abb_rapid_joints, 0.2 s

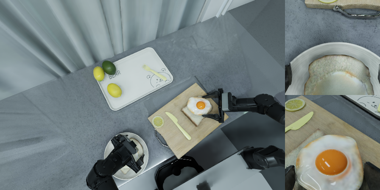R joints -3 80 -39 75 49 -112, 307 -160 64, 46 68 -57, 83 -56 1, 85. L joints 10 84 -60 -38 70 97, 289 218 74, 17 -54 -82, -96 -28 -1, 99. Camera 251 194 763, 32 -15 -94, -44 -90 0
T_ROB_R: MoveAbsJ [-3.3,80.1,-38.8,74.7,48.8,-112.0], vmax, fine, tool0;
T_ROB_R: g_MoveTo 84.8;
T_ROB_L: MoveAbsJ [10.3,84.0,-60.0,-38.5,69.8,97.1], vmax, fine, tool0;
T_ROB_L: g_MoveTo 99.0;

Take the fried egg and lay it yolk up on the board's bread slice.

T_ROB_R: MoveAbsJ [-3.3,80.1,-38.7,74.8,49.4,-112.2], vmax, fine, tool0;
T_ROB_R: g_MoveTo 81.5;
T_ROB_L: g_MoveTo 99.4;
